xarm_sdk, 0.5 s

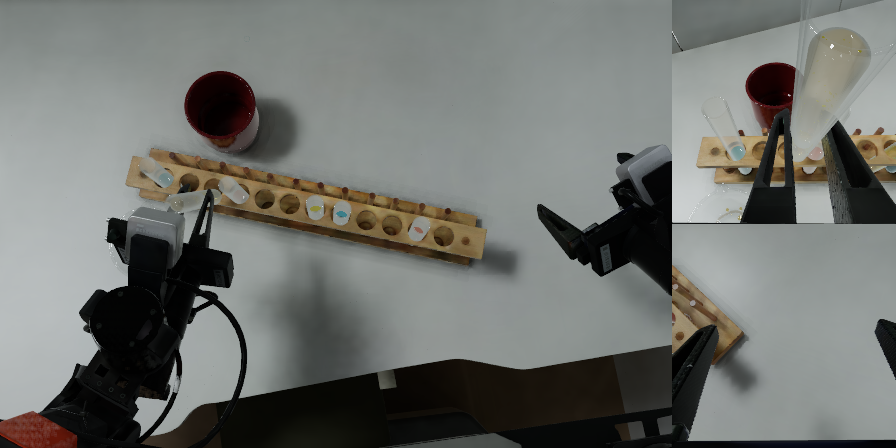R 313 -251 168, 70 33 -63, 42 -91 -1, 94. L 343 139 198, 90 -32 -29, -34 -94 1, 17. Camera 178 23 935, 17 -2 -99, -12 -99 0
right.set_servo_cartesian([312.7, -251.1, 168.5, -179.3, -51.1, 24.4])
right.set_gripper_position(843)
left.set_servo_cartesian([343.3, 138.8, 197.7, 178.2, -73.3, -17.8])
left.set_gripper_position(151)

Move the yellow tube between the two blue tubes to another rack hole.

right.set_servo_cartesian([312.8, -251.1, 168.6, -179.4, -51.2, 24.5])
right.set_gripper_position(848)
left.set_servo_cartesian([313.1, 78.0, 188.9, 176.3, -75.0, -16.7])
left.set_gripper_position(19)
